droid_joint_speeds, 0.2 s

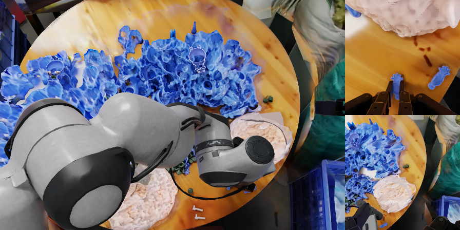R joints -4 -63 -7 -160 -2 126 -9, 353 -360 410, 48 2 -88, 0 -100 -2, 88. L joints -24 37 -35 -121 38 146 -56, 277 -184 13, 0 0 -100, -52 -85 0, 13. Camera 73 18 965, 44 -2 -90, -4 -100 0

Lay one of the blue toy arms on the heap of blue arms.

[0.00, 0.00, 0.00, 0.00, 0.00, 0.00, 0.00, 0.00, 0.01, -0.02, -0.01, -0.01, -0.02, -0.01, 0.01, 1.00]
